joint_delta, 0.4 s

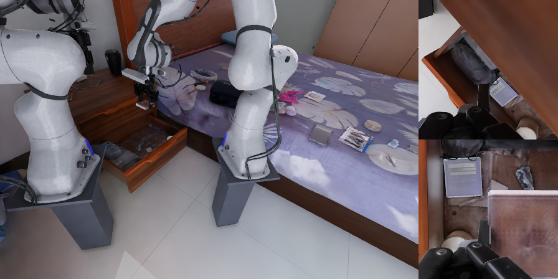R joints 27 34 13 -123 10 154 71, 408 75 344, -14 14 -98, 69 73 1, 68. L joints 9 14 -6 -124 -3 117 92, 464 313 486, -35 -8 -93, 94 0 -35, 66. Camera -524 7 895, 73 -24 -64, -22 -97 12

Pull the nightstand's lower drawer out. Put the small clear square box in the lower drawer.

R594572436512451573562461 L500500500500500500500501
